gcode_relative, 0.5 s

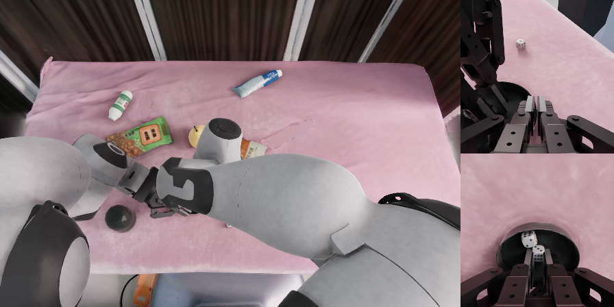R 434 71 26, -21 30 -93, -82 -57 0, 9. L 400 103 27, -41 -72 -56, -87 49 0, 4. Camera 232 -37 851, 38 0 -93, -3 -100 -1

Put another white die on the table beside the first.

T1 G91 G1 X0.0 Y0.0 Z0.0 A-0.1 B-0.2 C-0.2 S0.5
T2 G91 G1 X0.0 Y0.0 Z0.0 A0.0 B0.0 C0.0 S0.1
